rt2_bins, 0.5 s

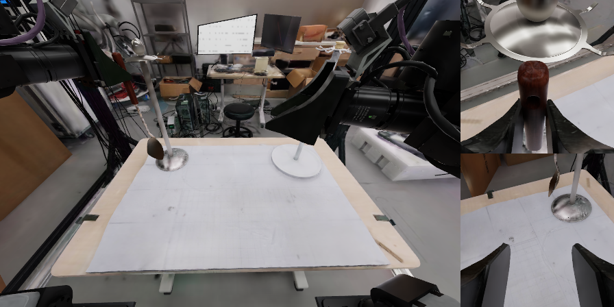R 255 -94 342, 36 93 -1, 93 -36 -2, 51. L 435 263 365, 89 -44 -8, -44 -90 2, 17. Camera -1 -2 477, 75 -2 -66, -2 -100 1

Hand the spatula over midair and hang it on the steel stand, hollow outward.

0 128 128 128 128 128 128 106 135 124 126 128 128 128 255
